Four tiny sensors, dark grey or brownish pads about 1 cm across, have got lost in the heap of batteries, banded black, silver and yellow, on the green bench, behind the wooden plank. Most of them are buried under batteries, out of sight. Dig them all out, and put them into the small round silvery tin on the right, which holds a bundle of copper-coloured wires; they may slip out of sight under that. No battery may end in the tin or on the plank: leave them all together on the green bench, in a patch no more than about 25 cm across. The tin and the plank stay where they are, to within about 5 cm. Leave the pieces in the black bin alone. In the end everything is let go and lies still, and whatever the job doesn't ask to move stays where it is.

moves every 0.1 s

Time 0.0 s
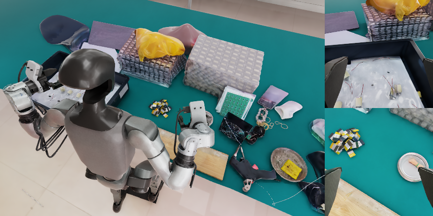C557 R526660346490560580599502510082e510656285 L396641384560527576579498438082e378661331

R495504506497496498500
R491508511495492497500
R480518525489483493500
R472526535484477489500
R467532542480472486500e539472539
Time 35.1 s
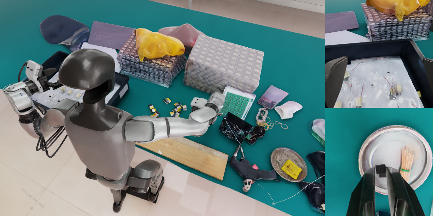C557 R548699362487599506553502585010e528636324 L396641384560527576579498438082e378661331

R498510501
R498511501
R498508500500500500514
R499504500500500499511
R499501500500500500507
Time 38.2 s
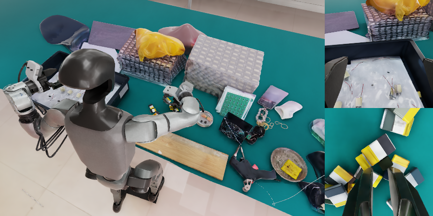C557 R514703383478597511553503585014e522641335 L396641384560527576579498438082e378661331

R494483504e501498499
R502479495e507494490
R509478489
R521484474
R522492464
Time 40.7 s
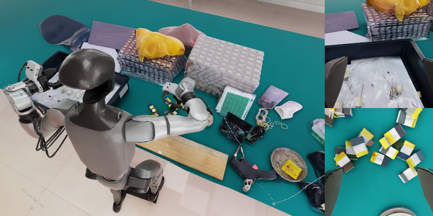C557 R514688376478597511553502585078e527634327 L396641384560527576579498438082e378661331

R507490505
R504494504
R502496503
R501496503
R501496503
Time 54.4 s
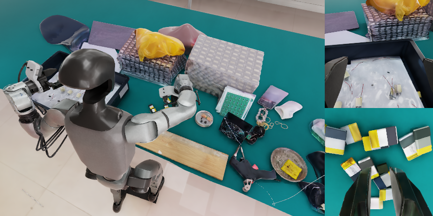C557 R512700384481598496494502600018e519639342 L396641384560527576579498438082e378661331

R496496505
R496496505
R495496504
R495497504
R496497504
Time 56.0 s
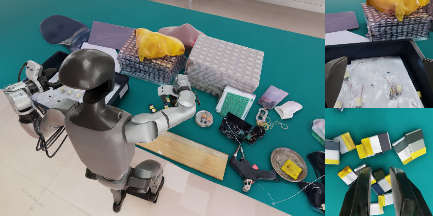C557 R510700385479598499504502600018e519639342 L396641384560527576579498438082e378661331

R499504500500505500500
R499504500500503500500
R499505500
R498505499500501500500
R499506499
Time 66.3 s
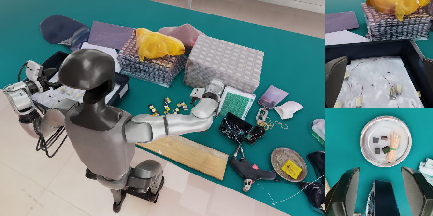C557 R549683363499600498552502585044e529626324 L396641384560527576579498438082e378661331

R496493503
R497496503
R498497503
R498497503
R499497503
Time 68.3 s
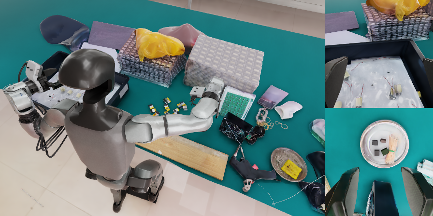C557 R548682364498600500552501585044e529626323 L396641384560527576579498438082e378661331

done
